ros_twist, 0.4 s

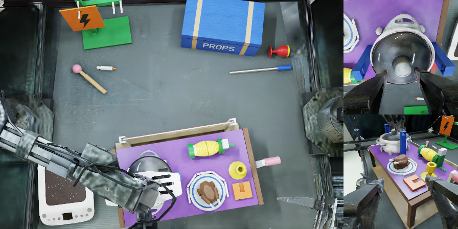R -241 -220 202, 34 94 -9, 94 -34 1, 63. L -160 71 214, 5 -2 -100, -12 99 -2, 40. Camera -163 12 949, 21 1 -98, -2 -100 -1

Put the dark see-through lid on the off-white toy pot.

right_twist: {linear: {x: 0.000, y: 0.000, z: 0.000}, angular: {x: 0.00, y: 0.00, z: 0.00}}
right_gripper: {position: 0.063}
left_twist: {linear: {x: 0.001, y: 0.000, z: -0.020}, angular: {x: 0.00, y: 0.00, z: 0.00}}
left_gripper: {position: 0.040}
